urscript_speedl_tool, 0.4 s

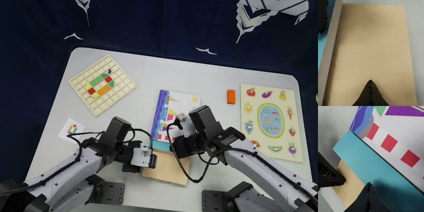R 55 724 166, -61 79 5, 76 56 32, 0. L -18 752 124, 75 66 -11, -17 3 -98, 0. Camera 793, 1 91 41, 100 -1 0

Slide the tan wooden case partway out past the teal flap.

speedl(in_tool([-0.001, -0.001, 0.001, 0.00, 0.00, 0.00]), a=5) # right
rq_move(255) # right
speedl(in_tool([-0.002, 0.000, 0.001, 0.00, -0.01, 0.00]), a=5) # left
rq_move(255) # left
